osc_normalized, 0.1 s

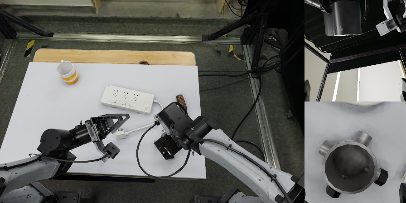R 217 -118 98, 20 15 -97, 64 -77 2, 98. L 233 46 250, 34 -91 24, 43 -8 -90, 97. Camera 15 -43 832, 43 0 -90, 3 -100 1

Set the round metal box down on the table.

[-0.001, 0.000, 0.005, -0.004, 0.004, 0.000, -0.99, 0.000, 0.000, 0.000, 0.000, 0.000, 0.000, -1.00]
